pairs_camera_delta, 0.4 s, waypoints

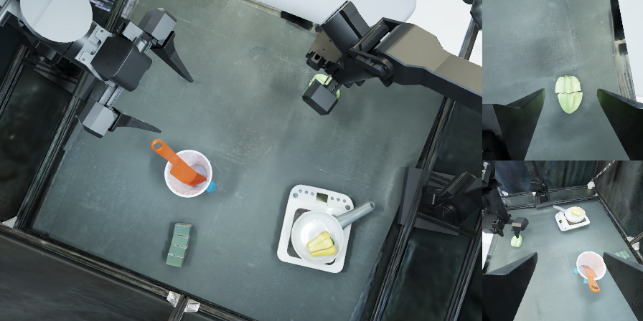R -107 -88 471, 66 44 60, -52 85 -5, 86. L 190 -189 700, -17 -13 98, 60 -80 0, 68. Camera 774, 0 -8 -100

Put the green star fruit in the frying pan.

R: position x=+0 y=+0 z=+0 rotation rx=+0.0 ry=+0.1 rz=+0.0 | L: position x=+3 y=-4 z=+32 rotation rx=-4.6 ry=+0.7 rz=+0.1 grip=-1
